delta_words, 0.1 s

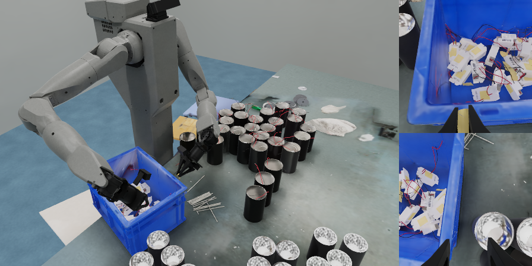R -212 882 832, 37 82 44, 75 1 -66, 35. L -89 954 1071, -64 58 -50, -63 -1 78, 9. Camera 1212, 0 56 83, 100 0 0

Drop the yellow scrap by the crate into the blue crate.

R right 0 open 1 L left 32 up 6 near 7 tipnear 1 close 9
